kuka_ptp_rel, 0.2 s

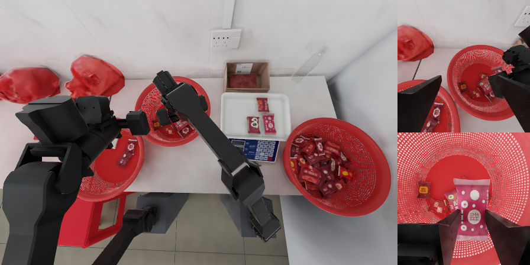R joints 38 134 132 -70 4 16, 421 83 137, 29 13 -95, 37 -93 -2, 34. L joints 0 69 75 -45 -1 -1, 350 232 297, 77 1 -64, 2 -100 1, 86. Camera 183 -12 660, 28 5 -96, 2 -100 -5

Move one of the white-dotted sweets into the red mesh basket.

R: PTP_REL {A1 0.21, A2 1.38, A3 0.60, A4 0.09, A5 0.07, A6 -1.94}
R: GRIP(27.9)
